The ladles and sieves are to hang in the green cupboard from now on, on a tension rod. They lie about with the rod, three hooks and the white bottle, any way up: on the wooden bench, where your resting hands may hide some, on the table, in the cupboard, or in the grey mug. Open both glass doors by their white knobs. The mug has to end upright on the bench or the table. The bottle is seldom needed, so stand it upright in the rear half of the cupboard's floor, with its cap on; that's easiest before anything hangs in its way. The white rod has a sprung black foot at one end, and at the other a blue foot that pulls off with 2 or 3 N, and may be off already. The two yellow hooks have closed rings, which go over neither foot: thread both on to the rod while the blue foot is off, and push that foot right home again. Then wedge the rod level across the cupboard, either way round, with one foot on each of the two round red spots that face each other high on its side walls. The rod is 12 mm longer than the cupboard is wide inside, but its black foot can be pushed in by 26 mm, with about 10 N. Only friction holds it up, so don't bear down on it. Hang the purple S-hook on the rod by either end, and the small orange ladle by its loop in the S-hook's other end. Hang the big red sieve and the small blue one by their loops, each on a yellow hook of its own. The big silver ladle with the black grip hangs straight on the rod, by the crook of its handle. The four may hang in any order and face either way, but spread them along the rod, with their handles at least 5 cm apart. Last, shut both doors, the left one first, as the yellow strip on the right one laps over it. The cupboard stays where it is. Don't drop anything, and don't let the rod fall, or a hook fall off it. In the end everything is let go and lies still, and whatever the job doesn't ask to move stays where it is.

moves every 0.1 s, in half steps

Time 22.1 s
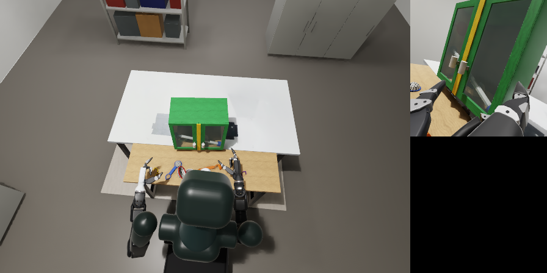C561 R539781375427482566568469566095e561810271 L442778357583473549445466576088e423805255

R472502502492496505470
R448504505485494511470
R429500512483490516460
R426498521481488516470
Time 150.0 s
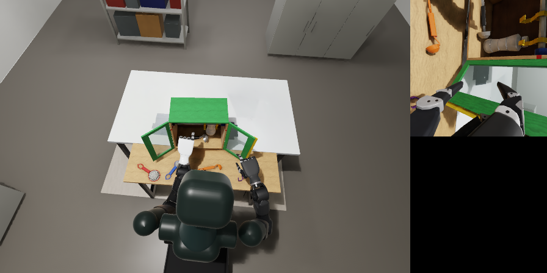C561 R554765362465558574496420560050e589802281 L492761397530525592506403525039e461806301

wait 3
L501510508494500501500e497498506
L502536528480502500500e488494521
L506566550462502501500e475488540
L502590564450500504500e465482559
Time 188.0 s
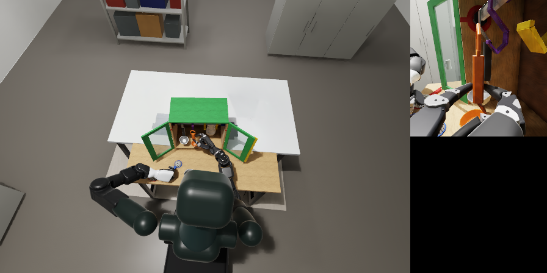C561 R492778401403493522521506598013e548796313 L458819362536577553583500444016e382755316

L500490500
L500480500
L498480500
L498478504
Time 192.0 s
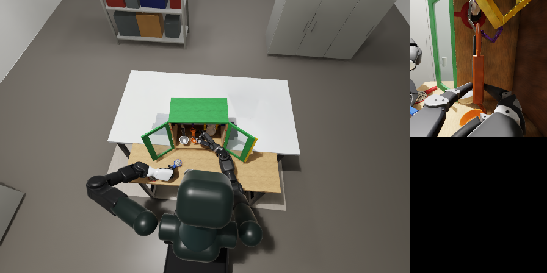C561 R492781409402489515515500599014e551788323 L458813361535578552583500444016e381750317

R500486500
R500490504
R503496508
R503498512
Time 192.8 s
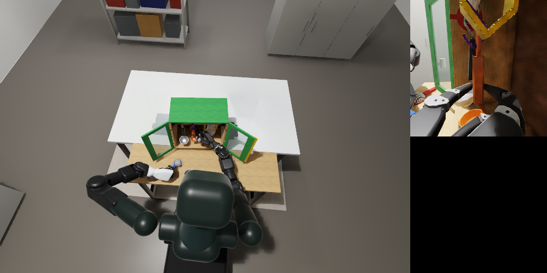C561 R491780410402489515515501599014e551786325 L458813361535578552583500444016e381750317

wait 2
R502506498 L516482505505502491490
R502512496 L533464509509502485490
R502512496 L545452510510504481490
R502514496 L549450510512504481490
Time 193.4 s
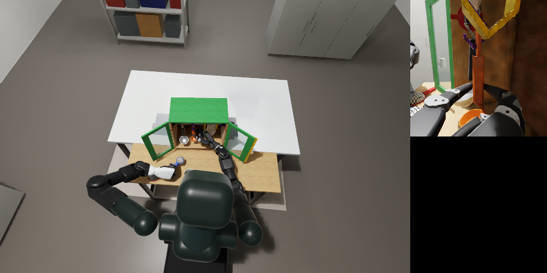C561 R491780410402489515515500599014e551786325 L464805363543570556582496442016e381750318

R502512496 L545456508511504483490
R502512496498500500532 L547456508510504481490
R502508496500500500532 L551450510512504481490
R500506498500500500518 L553450509510504481490
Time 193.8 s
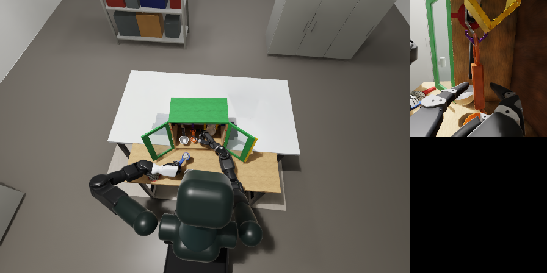C561 R492781410402489515515500599033e551787324 L473796365553559560579490440016e383752320

R500504498500500500505 L553448511510506479490
R500506498 L551448513512506479490
R500504498 L551450512512506479490
R507504493 L551448512512506479490
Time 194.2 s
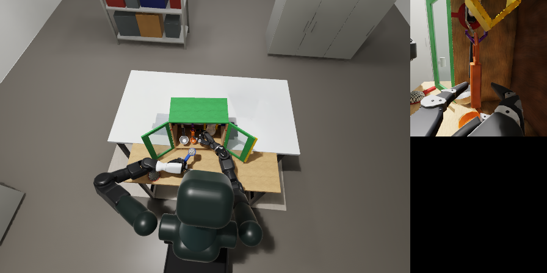C561 R492781410402489515515499599034e552787324 L483785367563546563575484436016e387755323

R515504489 L551446512512506479490
R519506488 L549448514510506481490
R528510475 L547448514510506481490
R531508461 L548444516512506479490
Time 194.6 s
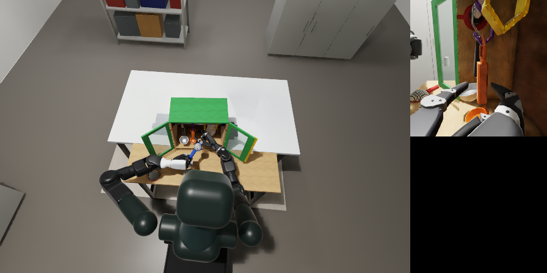C561 R495781406402489515515499599034e554790320 L492774370571532564570479432016e392758327

R534510457 L548444516512506479490e538536519
R530510457491498507495 L548446516512506479490e542540518
R529506459485494513495 L548448516510504477490
R521504464487492511500 L541460514509504483490
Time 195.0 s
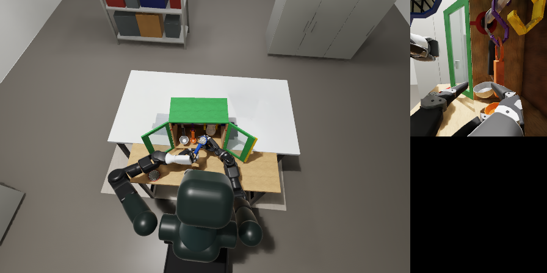C561 R499781398402484512511505599034e558796313 L500763374576516563565474429016e400764331

R525498468483490516500 L541460512509506483490
R529490465478486524500 L543454514509506483490e550530520
R529488467476486526500 L529472507505504490490e537530509
R529488469476486524500 L514492501
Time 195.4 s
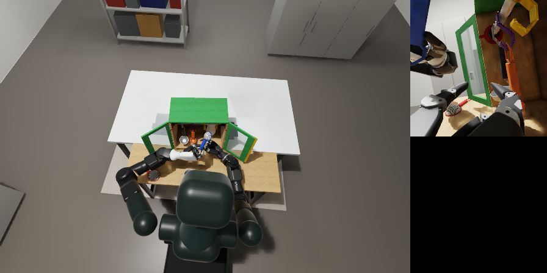C561 R504778391405469506499522598034e560798309 L507755376579504561560472425016e407768335

R529484469476484524500e533508483 L504506500
R532480471476484524500e539504485 L500508500
R532488475476486520500 L500508500
R532486475476486522500 L500508498e507520491
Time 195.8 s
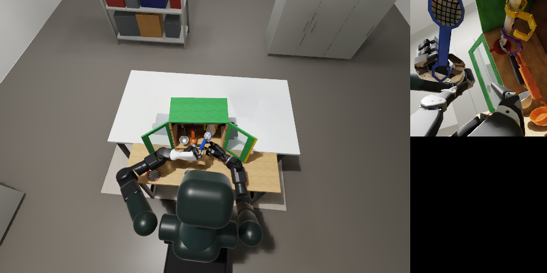C561 R510772386413451502482536591034e566799307 L506755376579505561560472425016e407768335

R524482474476484524500e561494491 L500506500e507520491
R524484478476486520500
R520488480480486518500
R516482480482486522500
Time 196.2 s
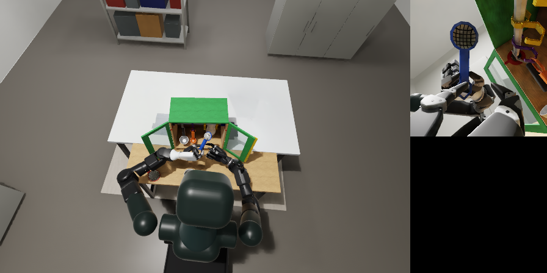C561 R514766381425434502464544582034e574798305 L507756376579505562560472425016e408770334

R503480484486488521500e524494498
R495482488491492517500e512496501
R495482492495496514500
R495484494497498512500 Le506512495
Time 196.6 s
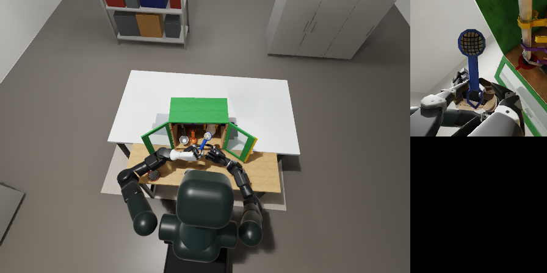C561 R513763379433426503453544577034e577798305 L507756376579505561560472425016e408771334

R494484497499498510500 Le506512495
R494486497499500510500e513490509
R494484497499500512500e519488510
R492490497501498506500
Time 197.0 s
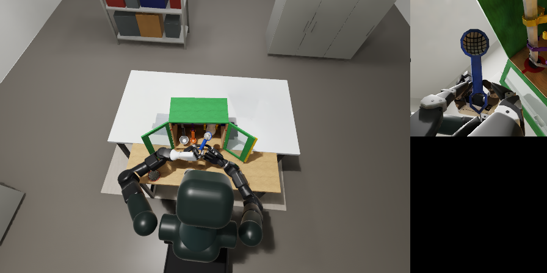C561 R512761378440420503449542575034e577797305 L507756376579505561560472425016e408772333

R496484500503500506500
R498488502
R498494500e509492507
R498494500e511492507
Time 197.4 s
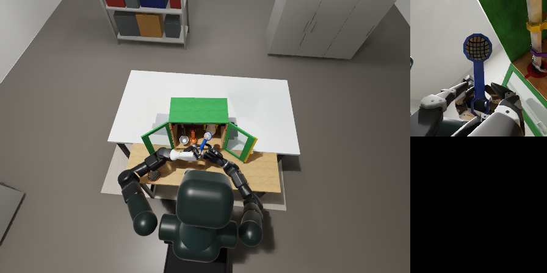C561 R512759378442419503449540576034e577797306 L506756376579505561560472425016e408772333

hold
R502496502
hold
hold
hold
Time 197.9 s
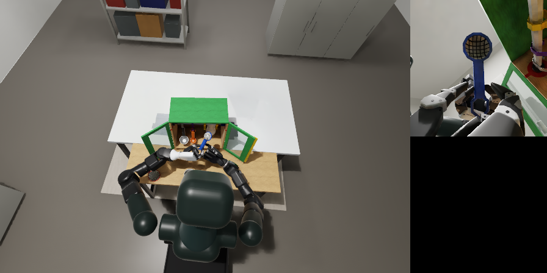C561 R512759378441419503449540576034e578796307 L507756376579505561560472425016e408772333

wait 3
R496494504506496501500
R493488509510492505500
R487480513512492505500
R479476510514490503500e494468549
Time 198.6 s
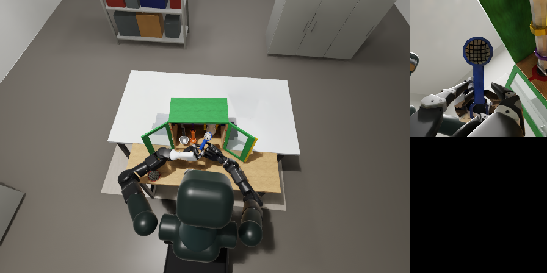C561 R511757380444417495444534576034e577794311 L507756376579505561560472425016e408772333

R478474504510492503500e504470540
R482474502506496499500
R492480501
R494486499
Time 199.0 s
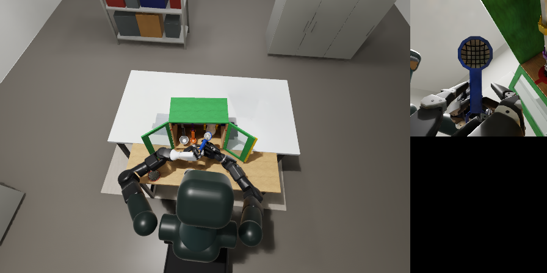C561 R508753380445417491442531575034e577790316 L507756376579505561560472425016e408772333

R496492498502500500467
R498496498502500500467
R498498498500500500488
R498498498500500500488
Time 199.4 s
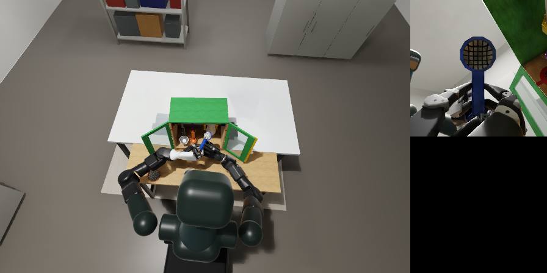C561 R508752380445417491442530576017e577790316 L506756376578505562561472426016e408772333

R498500500500500500488
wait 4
L500500500500500500535
L500500500500500500535
L500500500500500500521
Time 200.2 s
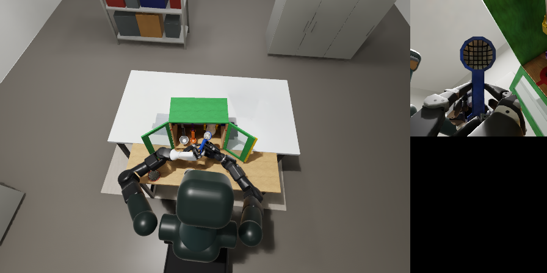C561 R508752380445417491442530576017e577790316 L506756376579505562560472425039e408772333

L500500500500500500505
hold
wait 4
L489500493
L478500484
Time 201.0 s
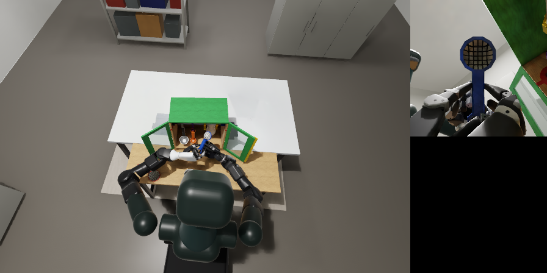C561 R508752380445417491442530576017e577790316 L506756375579505561560472425041e407772332

L459500470
L442498463
Re513490507 L454500474
R500498496501504494490e524488504 L447512491490490503494
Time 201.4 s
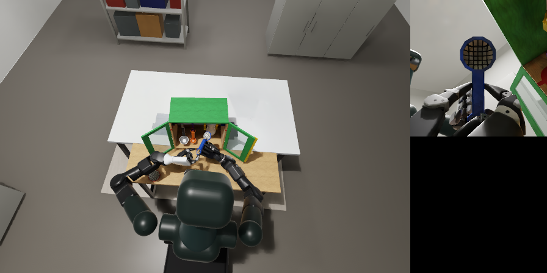C561 R507753380445417491442531575017e578790316 L498756369579506561560472425041e399771326

R499498492505506486490 L435522496482484504494
R505494490505508486490 L427528494478482506500
R503498486506510481490 L425532493476482506500
R502500480510512477490 L425532491474482506500
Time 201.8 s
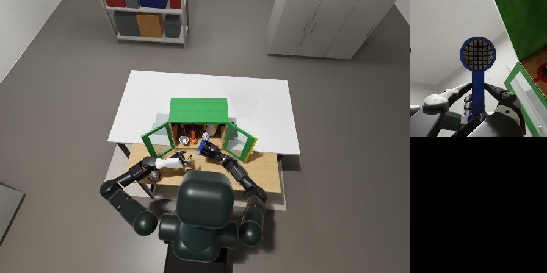C561 R506751378434425491451534580017e583788316 L485760367572517567568463437040e389768316

R504504480510510479490 L433530490476484506500
R504508478512510479490 L435530488476484506500
R502512474514514475490 L431530488472482504500
R504510480511510483490 L445526491478486506500
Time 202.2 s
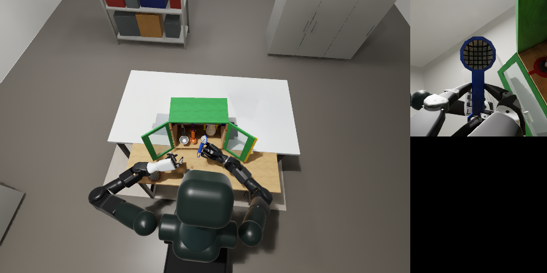C561 R505752374423437491462533586017e588786314 L475764365565528570574455449040e381764307

R508512477513510483490 L443528489476486506500
R504518476518514474490 L435528488468482505500
R506512479511508483490 L451522490478488506500
R509512483513508485490 L453524490478488506500
